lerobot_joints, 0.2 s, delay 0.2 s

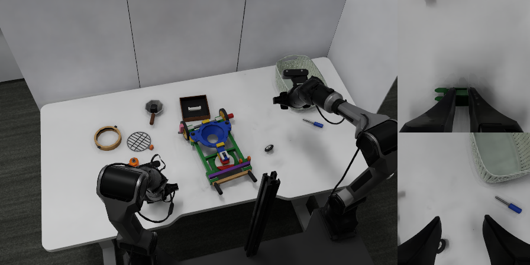R joints 17 83 -59 -19 42 35, 356 -251 187, 51 -7 -86, -13 -99 0, 46. L joints -24 84 -18 30 17 -58, 191 236 22, 25 1 -97, 7 -100 1, 13. Camera -433 230 1231, 57 -12 -81, -21 -98 0
{"right_j1.pos": 17.1, "right_j2.pos": 83.4, "right_j3.pos": -58.7, "right_j4.pos": -19.5, "right_j5.pos": 41.8, "right_j6.pos": 34.8, "right_grip.pos": 46, "left_j1.pos": -23.7, "left_j2.pos": 83.9, "left_j3.pos": -18.1, "left_j4.pos": 29.7, "left_j5.pos": 16.7, "left_j6.pos": -58.1, "left_grip.pos": 13}

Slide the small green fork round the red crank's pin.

{"right_j1.pos": 17.1, "right_j2.pos": 83.4, "right_j3.pos": -58.7, "right_j4.pos": -19.5, "right_j5.pos": 41.8, "right_j6.pos": 34.8, "right_grip.pos": 47, "left_j1.pos": -23.9, "left_j2.pos": 75.2, "left_j3.pos": -22.3, "left_j4.pos": 17.6, "left_j5.pos": 28.9, "left_j6.pos": -45.2, "left_grip.pos": 0}
